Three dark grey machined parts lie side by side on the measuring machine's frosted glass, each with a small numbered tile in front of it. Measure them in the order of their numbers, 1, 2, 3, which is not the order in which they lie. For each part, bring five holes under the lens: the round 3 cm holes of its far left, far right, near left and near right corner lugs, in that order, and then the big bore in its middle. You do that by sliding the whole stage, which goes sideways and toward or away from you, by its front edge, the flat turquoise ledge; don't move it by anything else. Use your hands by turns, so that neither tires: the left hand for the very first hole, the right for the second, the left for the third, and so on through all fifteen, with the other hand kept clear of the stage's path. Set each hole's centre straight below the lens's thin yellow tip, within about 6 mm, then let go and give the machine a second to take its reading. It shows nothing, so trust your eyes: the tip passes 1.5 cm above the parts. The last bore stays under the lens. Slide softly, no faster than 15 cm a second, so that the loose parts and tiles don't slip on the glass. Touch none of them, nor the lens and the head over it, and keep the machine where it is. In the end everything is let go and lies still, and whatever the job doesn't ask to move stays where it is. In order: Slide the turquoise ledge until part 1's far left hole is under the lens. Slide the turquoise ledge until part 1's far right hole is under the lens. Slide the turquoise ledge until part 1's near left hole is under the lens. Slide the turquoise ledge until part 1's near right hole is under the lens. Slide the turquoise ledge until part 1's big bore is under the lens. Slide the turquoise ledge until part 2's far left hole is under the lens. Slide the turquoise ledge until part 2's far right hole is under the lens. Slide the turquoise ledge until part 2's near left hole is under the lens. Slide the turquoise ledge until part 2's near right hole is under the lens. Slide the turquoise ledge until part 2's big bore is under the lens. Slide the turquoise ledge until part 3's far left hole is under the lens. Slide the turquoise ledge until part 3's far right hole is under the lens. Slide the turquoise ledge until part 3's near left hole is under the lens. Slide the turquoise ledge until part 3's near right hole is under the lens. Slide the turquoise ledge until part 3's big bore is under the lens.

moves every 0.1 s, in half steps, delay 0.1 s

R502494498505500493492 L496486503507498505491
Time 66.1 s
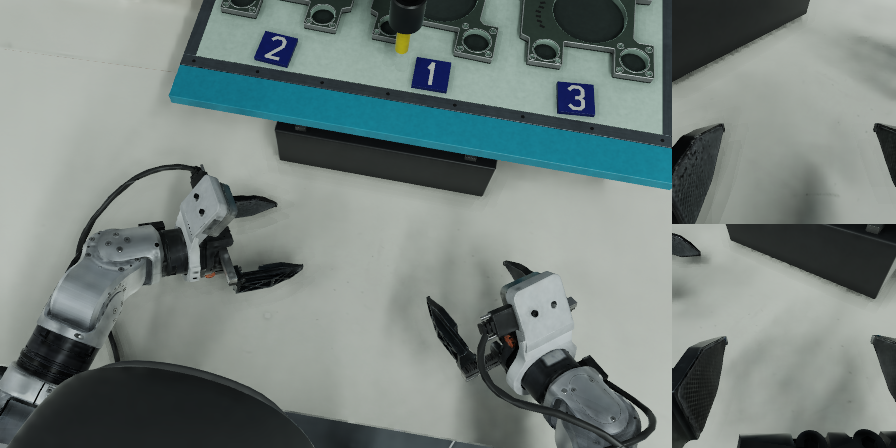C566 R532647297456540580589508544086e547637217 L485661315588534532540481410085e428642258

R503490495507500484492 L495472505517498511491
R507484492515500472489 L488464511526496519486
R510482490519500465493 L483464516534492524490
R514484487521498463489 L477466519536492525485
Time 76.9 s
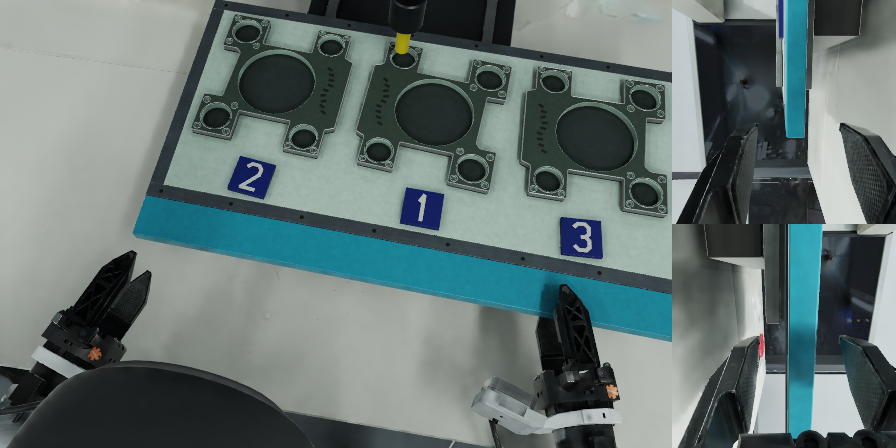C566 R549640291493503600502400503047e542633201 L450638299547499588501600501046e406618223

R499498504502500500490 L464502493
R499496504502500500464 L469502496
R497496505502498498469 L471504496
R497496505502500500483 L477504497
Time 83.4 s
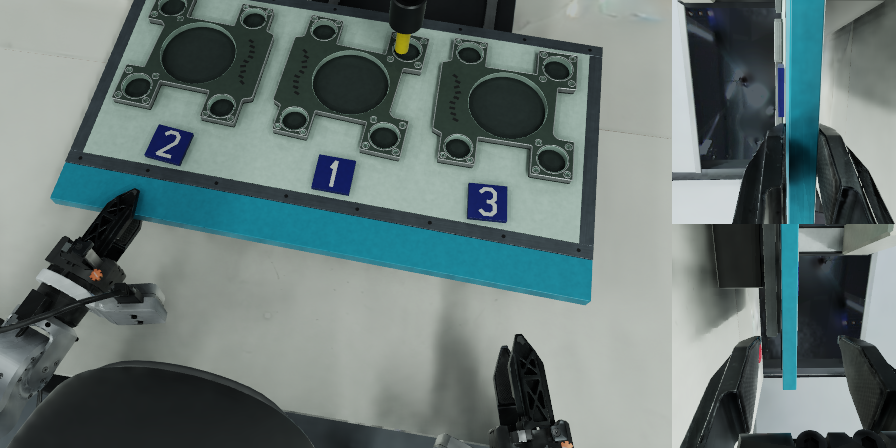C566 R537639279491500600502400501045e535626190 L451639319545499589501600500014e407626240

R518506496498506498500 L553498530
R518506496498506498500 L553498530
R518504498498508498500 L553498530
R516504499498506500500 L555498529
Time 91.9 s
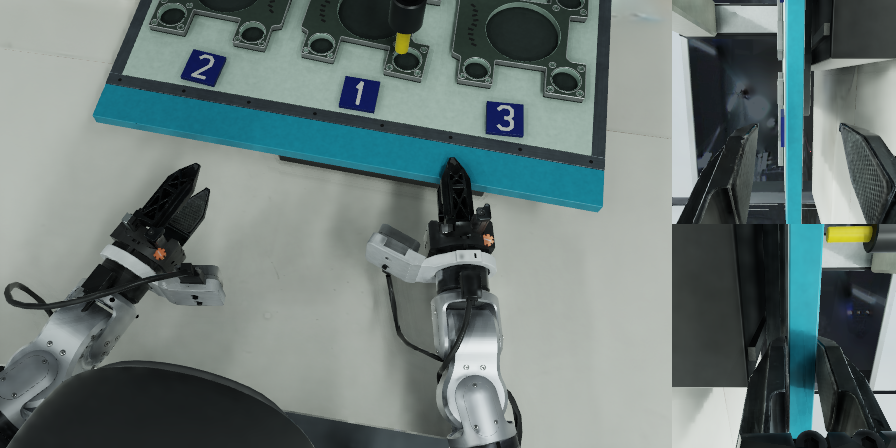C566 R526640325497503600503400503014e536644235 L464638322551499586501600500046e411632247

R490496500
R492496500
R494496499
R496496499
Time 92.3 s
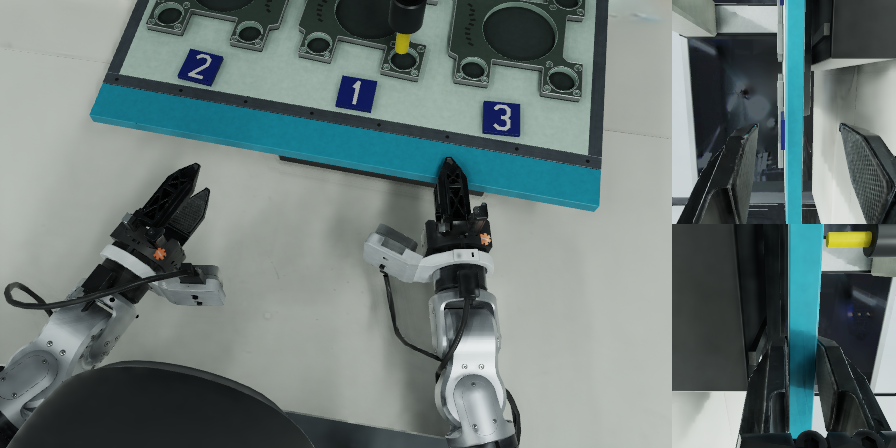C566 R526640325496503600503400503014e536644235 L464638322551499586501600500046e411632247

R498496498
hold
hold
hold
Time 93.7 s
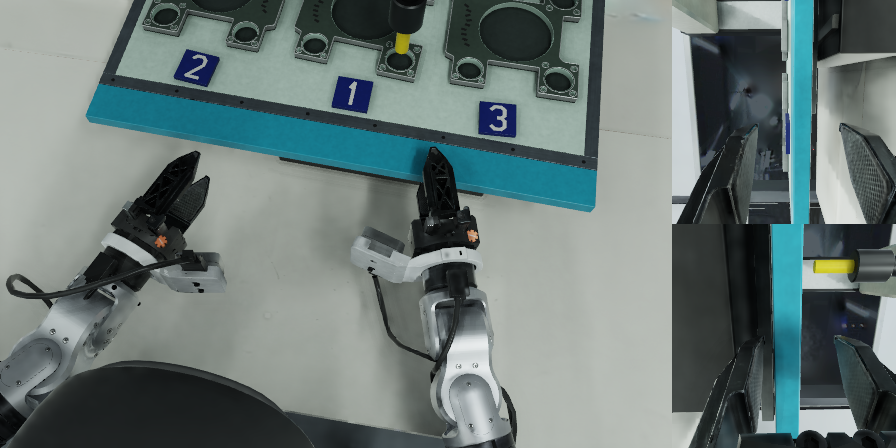C566 R522638325491501600502400501045e535644234 L465637327551498586501600502046e413633251

R508510461496506499500 L512508559
R502508451496506501500 L508512549
R497508435498506500500 L507510533
R495504426498508500500 L507506523
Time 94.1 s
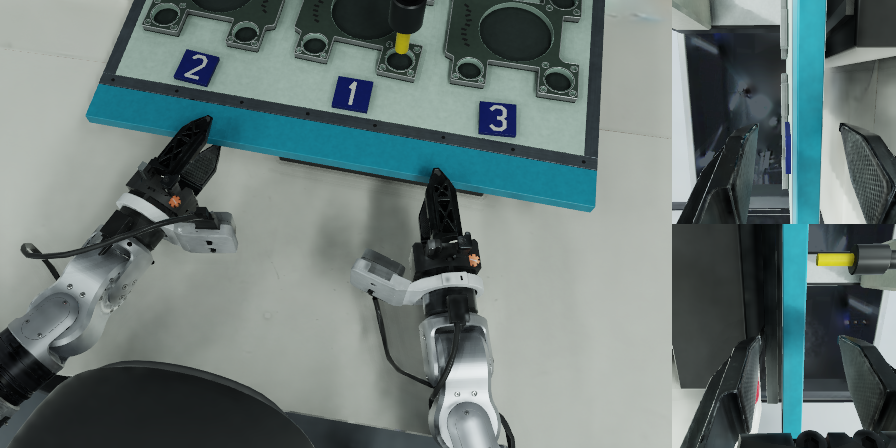C566 R521639317493502600502400502045e535645227 L466638337550499586501600501046e416634258

R499502447498508500500 L506504511
R498500451498508500500 L506500507
R497506446498508498500 L506498507
R496510442496510501500 L505496505500502498492
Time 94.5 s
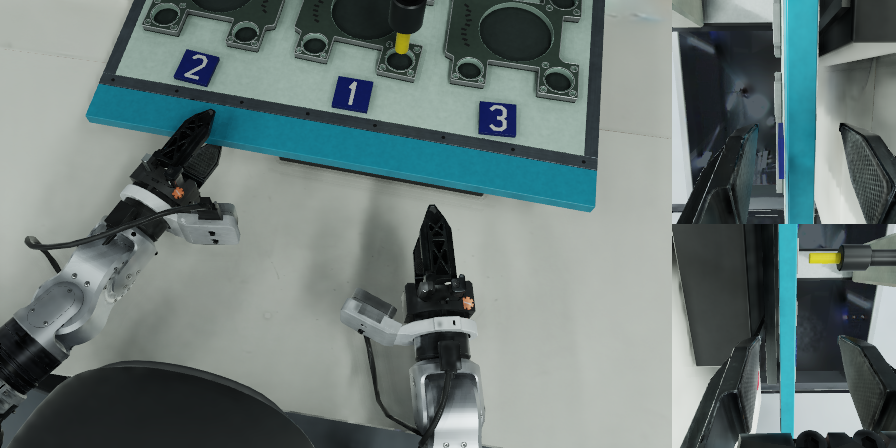C566 R520639307496502600502400502045e533645218 L466639338550500586500600500046e417634260

R496504450498510500500 L505496503500502498492
R498506462498508500500 L504496501500502498465
R499508467498506500500 L503496504500500500469
R501510473496506501500 L503494504502500500483
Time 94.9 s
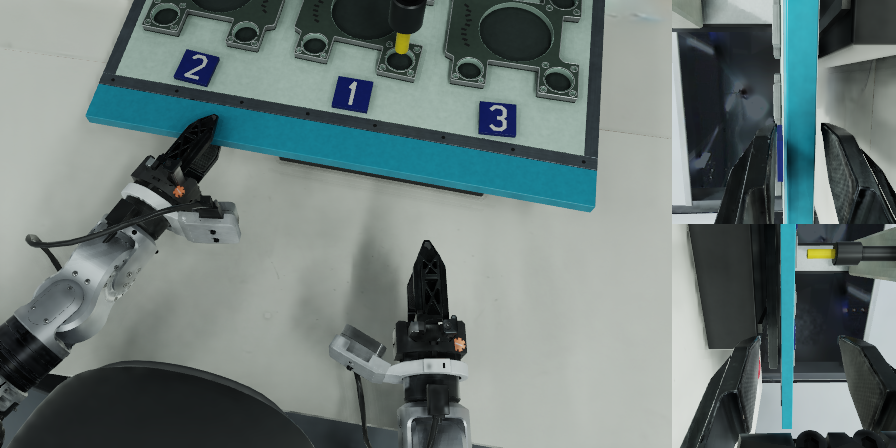C566 R518638300499500600502400500045e531644210 L467639338551499586501600500014e418634260

R501510477496506501500 L502496502500500500494
R502510481494506501500 L509498492500500500494
R503512483494506501500 L511498485500500500494
R503512487494504501500 L520498469
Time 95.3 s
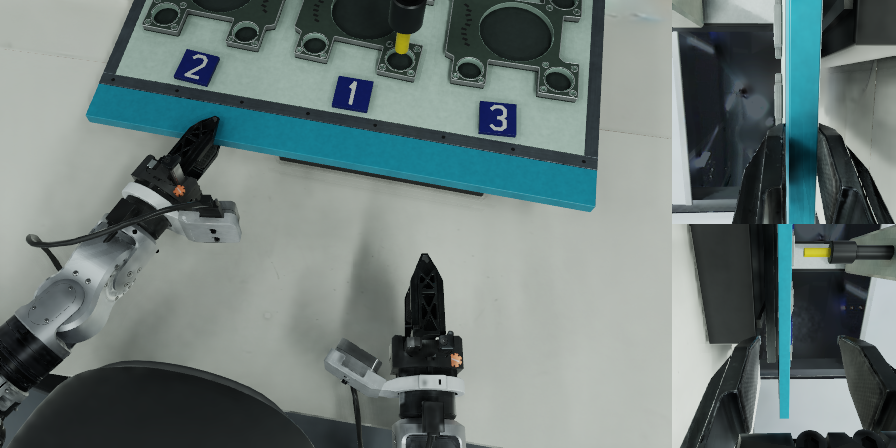C566 R518638297501500600501400500045e530643208 L467639338550500587501600499014e418634259

R504514491494504501500 L528498457
R505514493494504501500 L536498447
R505514493494504501500 L538498447502506500490
R505516495494504501500 L532496458502508500490
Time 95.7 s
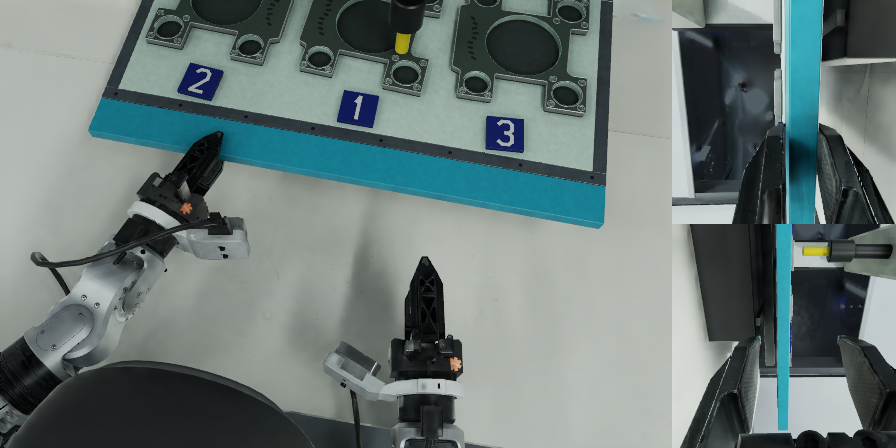C566 R518638296501500600501400500045e529643207 L469639332548500588501600500014e418636256

R505516495494504501500 L529498463502508500490
R503512495 L528498466502508500490
R504510497 L528498466502508500490
R502506500 L526498468502508500490
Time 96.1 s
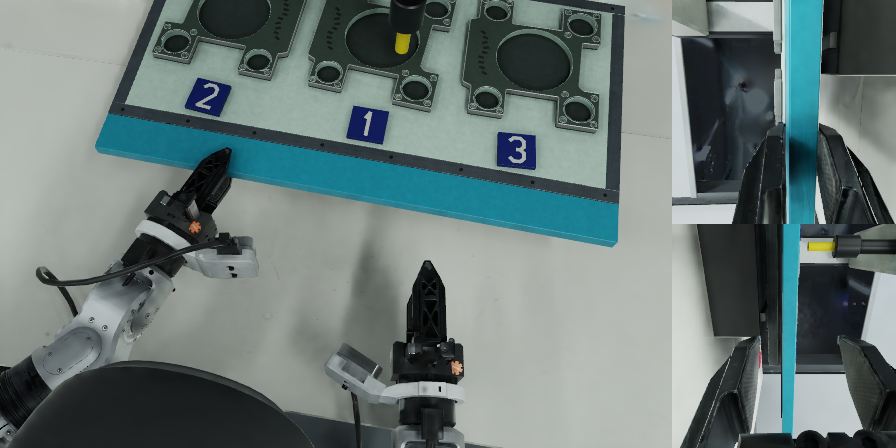C566 R519639296503502600501400502045e529643206 L471639328548500588501600500014e418637254

L526498470502508500490
L525498472502508500490
L525498474500508500490
L525498472500508500490
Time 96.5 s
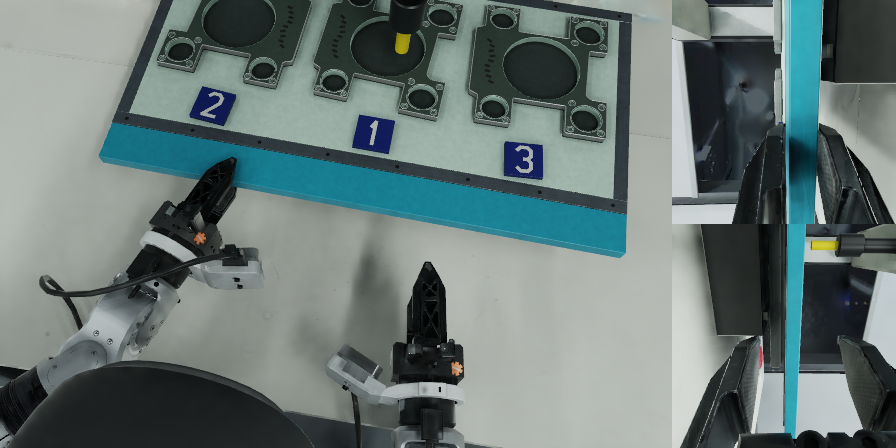C566 R519640296503502600501400502045e529643206 L472639326548500588501600500014e418638253

L523498475502508500490
L521498475502508500490
L520498479502508500490
L519498482502508498490
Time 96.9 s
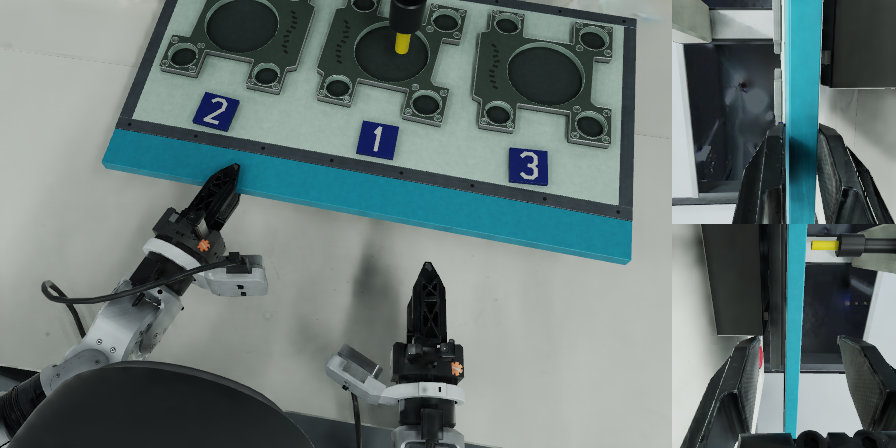C566 R519640296503502600501400502045e529643206 L473639324548500588501600500014e419638252

L519498484502508498490
L518498486502508498490
L518498486502508500490
L517498484502508500490
L516498487500506500490
L514498489500506500490
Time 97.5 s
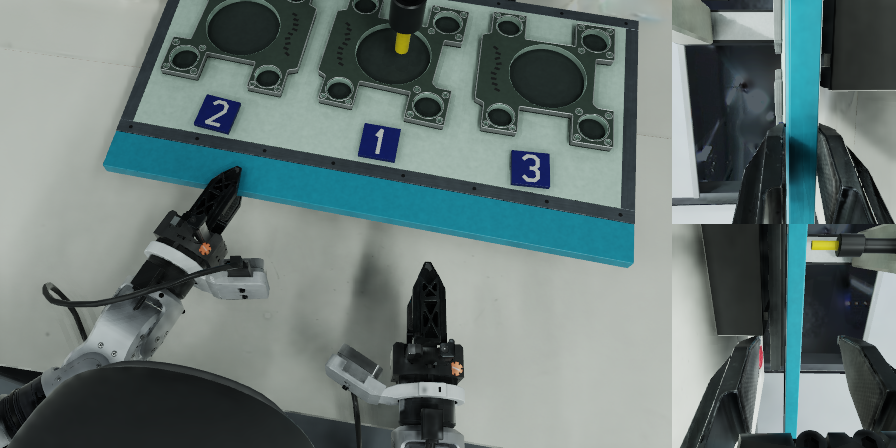C566 R519640296503502600501400502045e529643206 L474639323548499588501600500014e419638251

L511498494
L507498496
L504498497
hold
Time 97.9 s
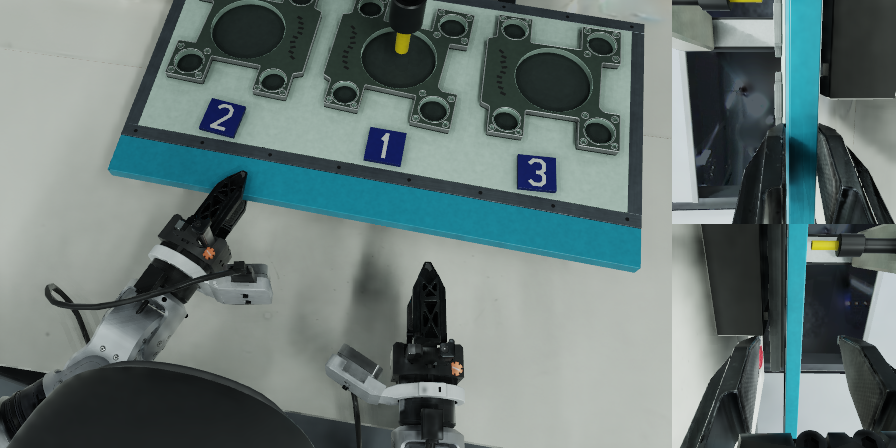C566 R519640296503502600501400502045e529643206 L475639322550500587501600500014e419638251

hold
hold
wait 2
R503498514 L498498502502500500533
R506498529 L498498502500500500533
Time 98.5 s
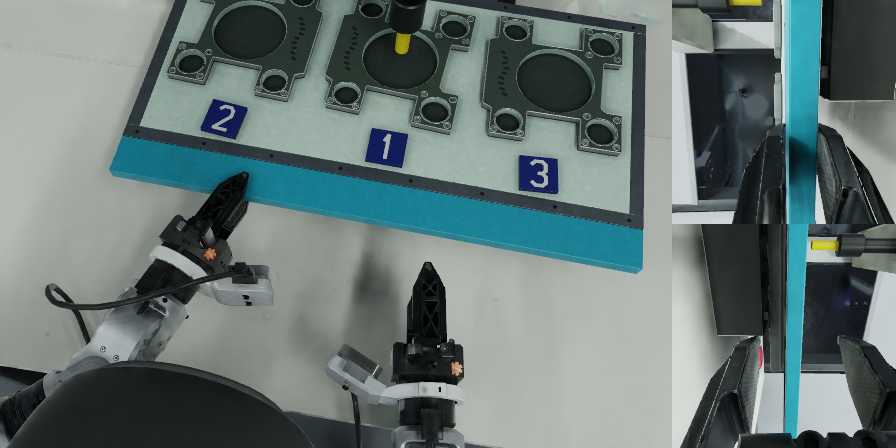C566 R518639296503502600501400502045e529643208 L478638321554499584501600501023e419638251

R509500551 L482504502498492498524
R516502566 L476508495498490498505
R517506560 L484504475498494498500
R519508549 L490500461
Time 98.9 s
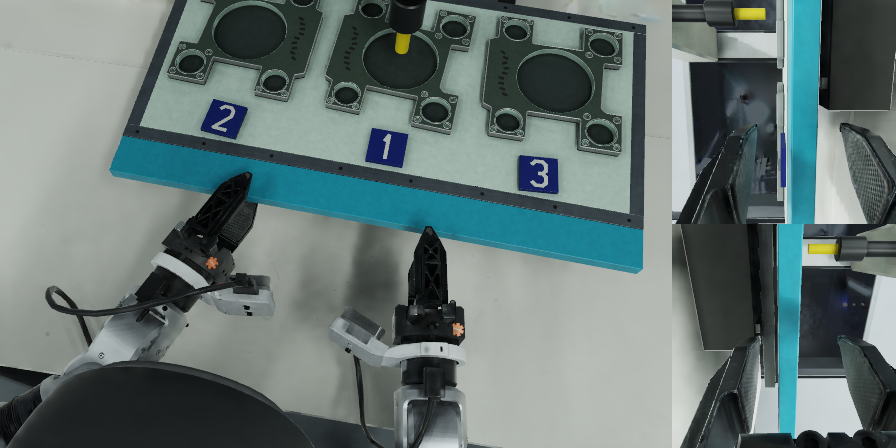C566 R520638307502501600501400501045e530646217 L476638319553499585502600500046e418638248

R515508532 L498502443500500502500
R511504524 L504502434500504502500
R507500515 L515502427500508500500
R506498511 L521500424500512500500
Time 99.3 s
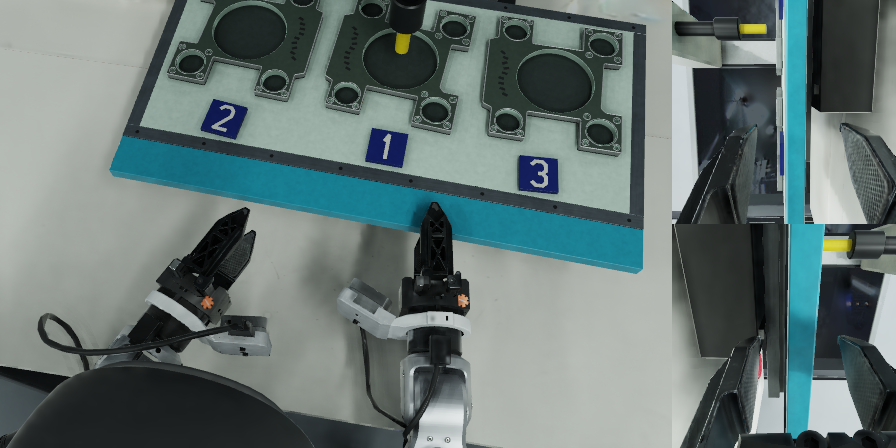C566 R521640311503503600501400503045e531646222 L478638307556499583501600500046e416638242

R507496505 L516502450500508500500
R505496503502500500491 L517502456500508500500
R505494503502500500491 L520504451500510500500
R505494503502500500465 L518506449498512498500
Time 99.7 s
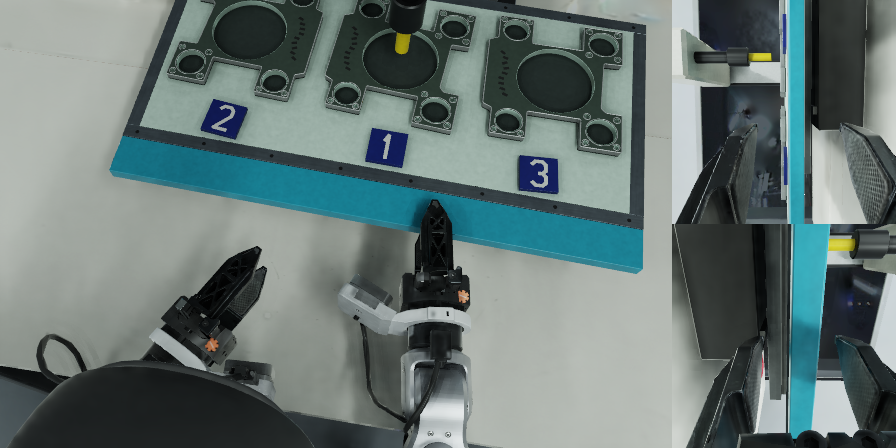C566 R521640312503503600502400503038e531646223 L481638298561499579501600501046e415636237

R505494503502502500469 L519506455498512498500
R504496501502500500483 L515506464498510500500
R502496502502500500493 L510506469498508500500
R511496496502500500493 L507508476496506501500
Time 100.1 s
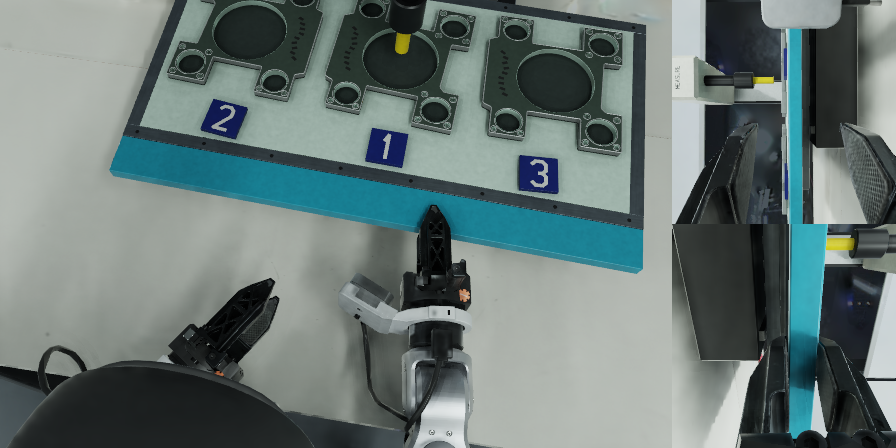C566 R521640312502503600502400503014e532646222 L484638292567498575501600502046e414635234

R523496491500500500493 L504508481496504499500
R539496482 L503508483
R552496473 L501508485496502501500
R561496469 L500508490
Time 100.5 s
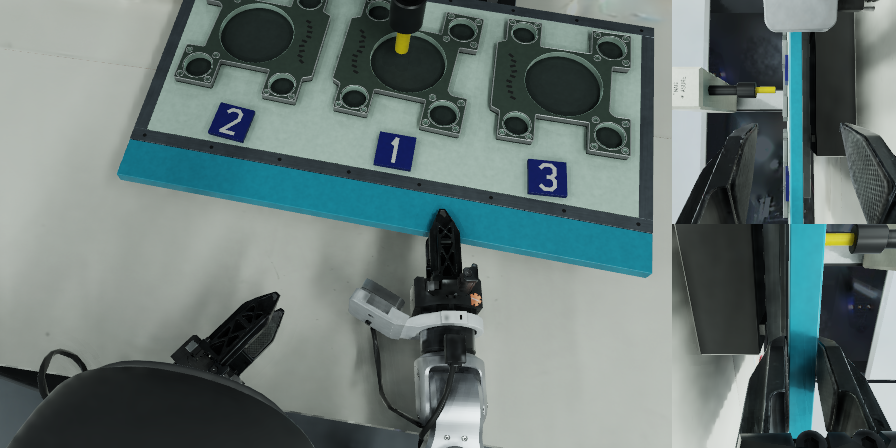C566 R526640310501503600502400503014e535644220 L485638289569497573502600502046e414635234

R563496470 L499508494
R565496470 L499510494
R565496470 L497510496
R565498470 L497510496
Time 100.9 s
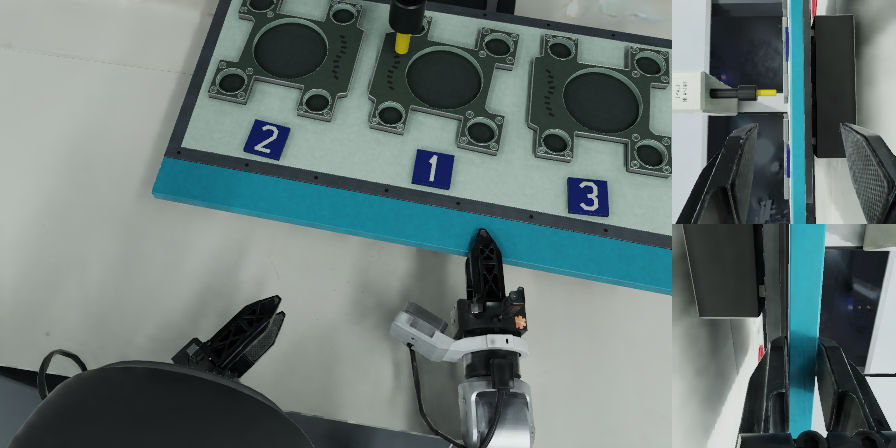C566 R535640304500503600502400503014e540640213 L485638288569498572501600502046e414635233

R567498470 L498506498
R570498471 L500506498
R571498471502506500490 L500504500
R573498468502506500490
